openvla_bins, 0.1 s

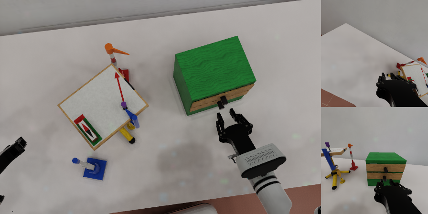R 175 24 867, -28 -72 63, 95 -31 8, 29. L -314 86 706, -4 -28 96, 82 -55 -13, 27. Camera 935, 0 -26 -97

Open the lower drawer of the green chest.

127 127 129 128 128 129 126 128 128 128 128 128 128 109
